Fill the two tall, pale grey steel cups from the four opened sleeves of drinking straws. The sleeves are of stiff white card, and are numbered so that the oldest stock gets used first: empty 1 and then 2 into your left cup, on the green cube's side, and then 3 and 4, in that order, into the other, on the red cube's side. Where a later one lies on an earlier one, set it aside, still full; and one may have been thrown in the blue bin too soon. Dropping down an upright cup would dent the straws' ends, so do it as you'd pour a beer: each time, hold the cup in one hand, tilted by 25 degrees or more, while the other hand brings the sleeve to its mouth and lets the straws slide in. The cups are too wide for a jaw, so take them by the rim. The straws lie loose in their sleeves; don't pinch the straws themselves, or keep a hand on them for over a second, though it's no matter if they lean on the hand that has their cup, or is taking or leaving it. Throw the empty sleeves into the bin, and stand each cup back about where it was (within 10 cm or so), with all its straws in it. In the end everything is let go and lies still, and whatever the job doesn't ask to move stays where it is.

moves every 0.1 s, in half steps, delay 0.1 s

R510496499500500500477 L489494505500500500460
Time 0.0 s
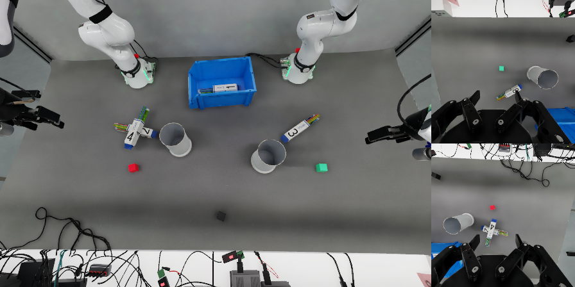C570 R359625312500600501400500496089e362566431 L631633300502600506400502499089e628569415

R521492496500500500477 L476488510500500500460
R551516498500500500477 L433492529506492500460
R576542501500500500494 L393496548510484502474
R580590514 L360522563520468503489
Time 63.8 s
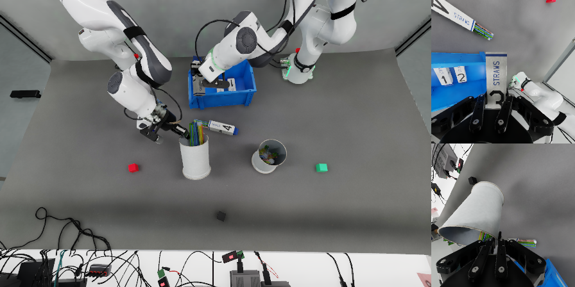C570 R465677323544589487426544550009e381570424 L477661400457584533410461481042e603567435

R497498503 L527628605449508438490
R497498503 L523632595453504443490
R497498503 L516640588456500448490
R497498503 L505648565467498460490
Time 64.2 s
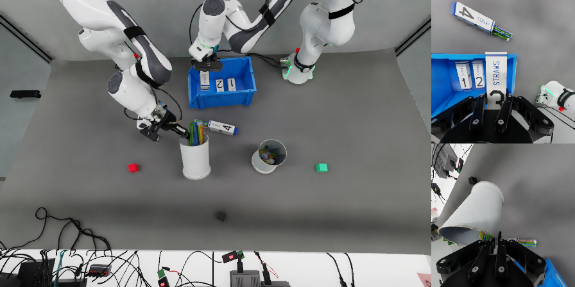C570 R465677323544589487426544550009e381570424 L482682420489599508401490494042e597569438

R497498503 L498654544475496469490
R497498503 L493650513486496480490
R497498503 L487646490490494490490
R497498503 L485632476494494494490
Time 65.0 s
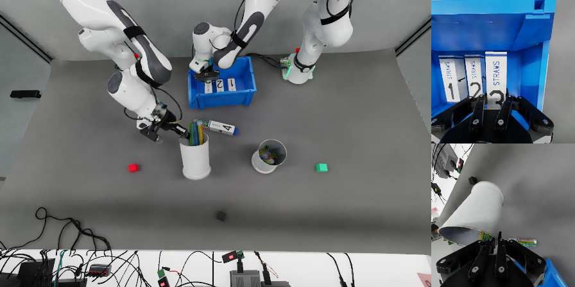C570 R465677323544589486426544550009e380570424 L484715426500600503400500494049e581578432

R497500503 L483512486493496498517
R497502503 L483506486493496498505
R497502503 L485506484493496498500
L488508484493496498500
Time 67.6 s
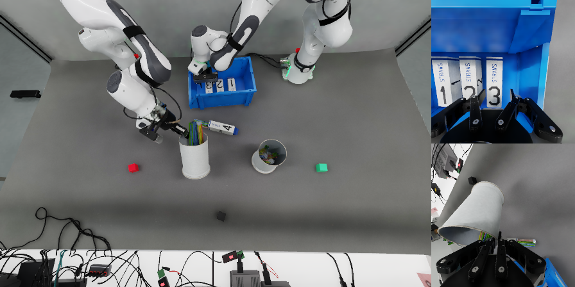C570 R464677323544589487426544550009e380569425 L482716424500600499400500492066e578580431

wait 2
L504488501
L504476501
L504434496503506500500
L504398490503512500500
L509368466503534500500
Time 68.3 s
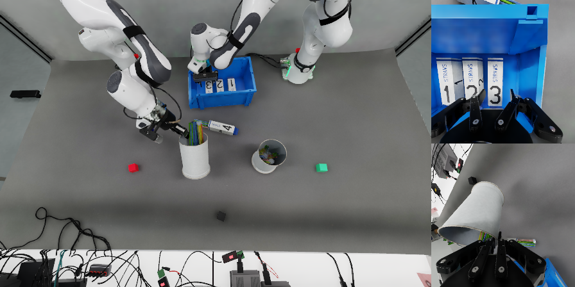C570 R464677323544589487426544550009e380569425 L482711423501600498400501493066e582578432

L512354444504554501500
L520366417507572502500
L526386397507582502500
L531424389508588500500
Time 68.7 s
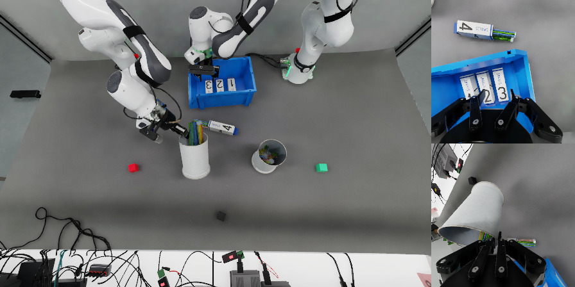C570 R464677323544589487426544550009e380569425 L486690411501600496403502525066e591572434

L533452387508592500500
L533488393510594499500
L533510396511594500500
L531532400511594500500
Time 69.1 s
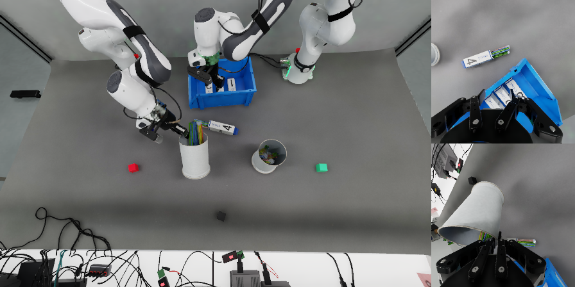C570 R464677323544589487426544550009e380569425 L495684388502600496429504570066e597570431

L530550404510594502500
L528572408511594503500
L525590408510596504500
L524608407508596503500
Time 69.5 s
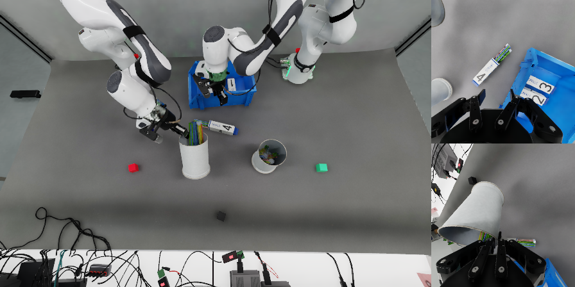C570 R464677323544589487426544550009e380569425 L502690375502600498464503593066e598572425

L526620403506596503500
L521630407504590504500
L518636413506584506500
L507614435506562506500
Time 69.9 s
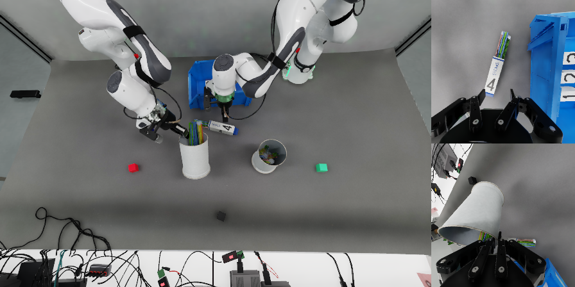C570 R464677324544589487426544550009e380569425 L510706361503600498509501600066e596577415

L495590455506544506500
L481554474503526506500
L472526483501516507500
L472510488500510506500
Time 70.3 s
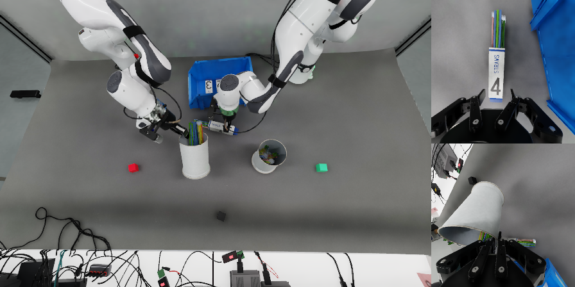C570 R464677323544589486426544550009e380569425 L512716356502600500524500597066e595581408

L473506490500508506500
L475506491501508504500
L479508493501506504500
L480510494501504504500
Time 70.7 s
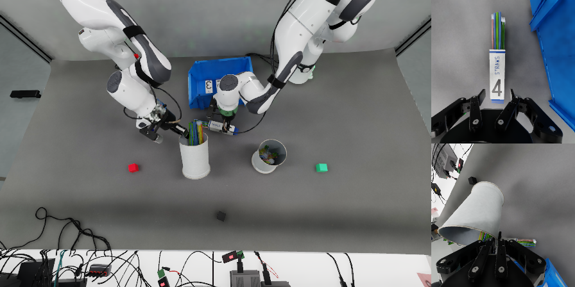C570 R464677323544589486426544550009e380569425 L511716355501600499527501596066e594582407

L485512496
L490512498
L494508500
hold
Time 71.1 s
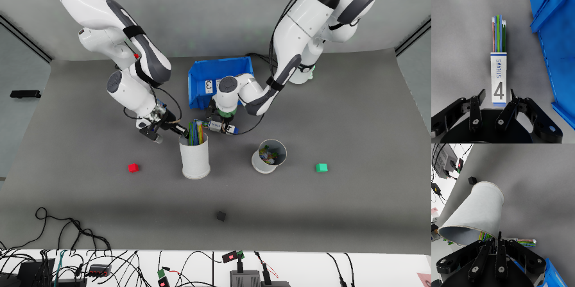C570 R464677323544589486426544550009e380569425 L509718355500600500528500596066e594583406

hold
L501494501
L501494501
L503494503
L504496501
L504496501
L504496501
L504496501
L504496501
L504496501
L504496501
L504496501
L506496503
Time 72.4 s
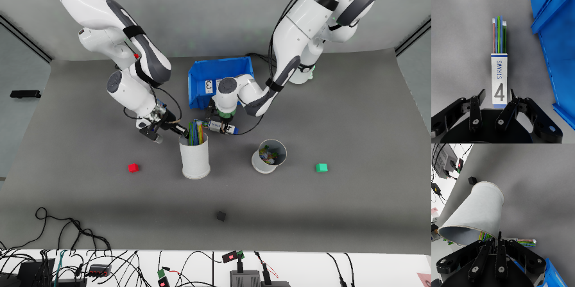C570 R464677323544589486426544550009e380569425 L509717355500600500528500596066e593584406

L506498503
L506500503
L506502506
L506502506
L504500504
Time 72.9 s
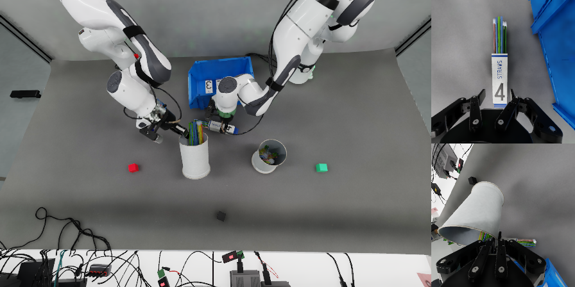C570 R464677323544589486426544550009e380569425 L509717355500600500528500596066e594583406

L503500503
hold
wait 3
R501500499496500499491 L500508500
R500500497493500498491 L500516500
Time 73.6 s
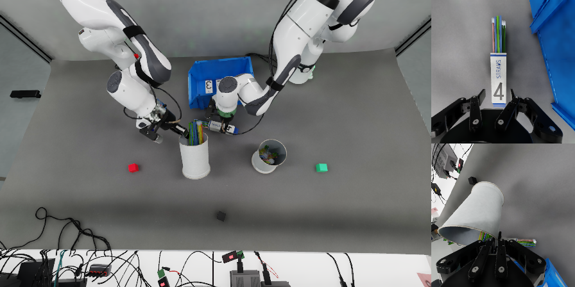C570 R464677323544589486426544550009e380569425 L509717355500600500528500596066e594583406

R500504494483500500491 L500542500
R497508494475500500491 L497566500
R496512496469500500491 L492574497
R496512499465500501491 L485580496
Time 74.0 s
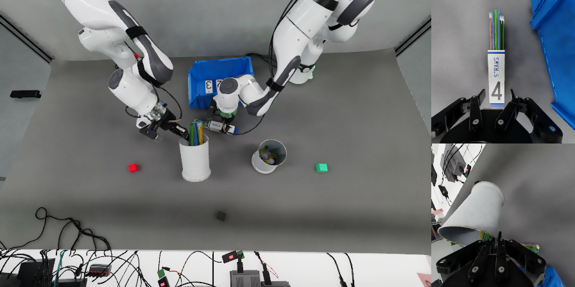C570 R465676320545586476426551545009e381569425 L511721356501600501527499596066e593584405

R494512500463500502491 L483564491
R496508501463500502491 L482546490
R497508503469498502491 L482528487
R497506503473498501491 L482518484
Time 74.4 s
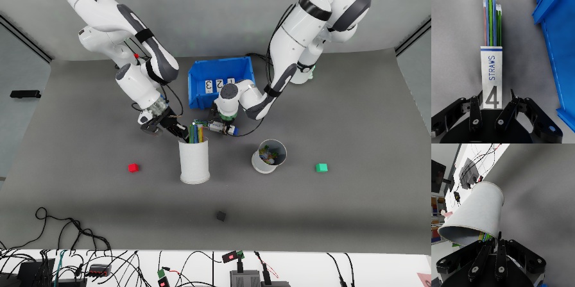C570 R465677319544580460426558534009e382569426 L511728358501600502527498596066e591587403

R499506501484498501491 L480514483496502501460
R497506497492500500491 L482512481496502501460
R496506496 L482506484496502501460
R496504496 L485500490499500501460
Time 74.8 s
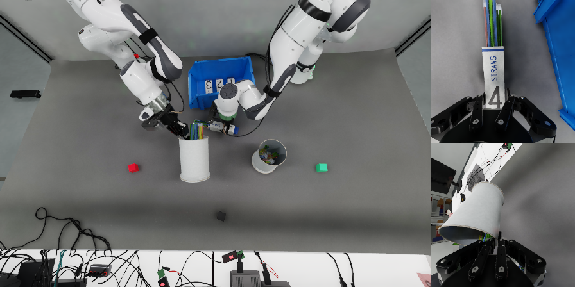C570 R464678319545577455426560530009e382570426 L511727356501600501528499596042e591587403

R500504497 L487468498500496500460
R501504499 L491436506503492500460
R503504500 L494392534510474496460
R503504500 L499354559517456495490
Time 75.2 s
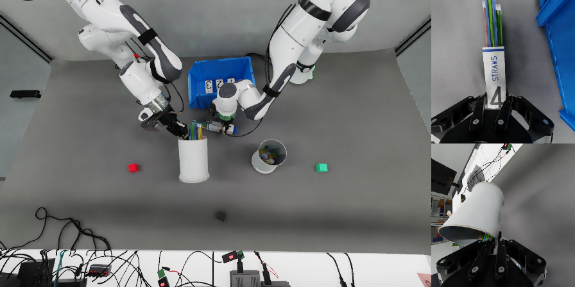C570 R464678319545577454426560530009e382570425 L509723356501600501524499597042e592585405

L500336581526436495490
L501332593530424493490
L497346595534416498490
L492362592534412501490
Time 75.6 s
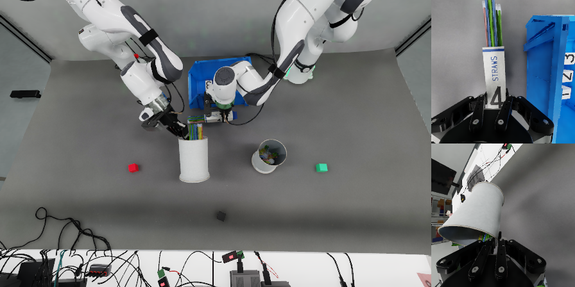C570 R464679319544577454426560530009e383570425 L507700369501599515488486598042e597577414

L483374583535410505490
L479384579537410509490
L473386576535410513490
L471388573534410515490
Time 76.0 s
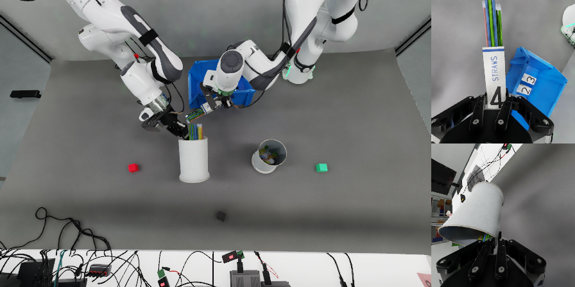C570 R464679319544577454426560530009e383570425 L501681379485594529446468578042e602570424

L465386567531410517490
L457386562527410519490
L441386546521408524490
L429388533517408526490
